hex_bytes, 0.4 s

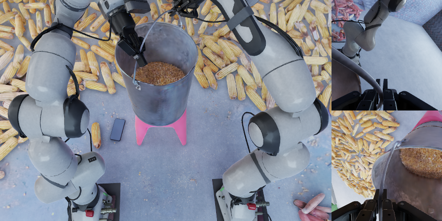R 18 740 832, -61 78 13, 44 47 -77, 8. L -83 761 628, 45 47 -76, -42 -63 -65, 8. Camera 1521, -1 86 51, 100 1 0

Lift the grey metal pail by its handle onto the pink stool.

7FD8007FB800800800F917FF80680080F7F67F8FFF
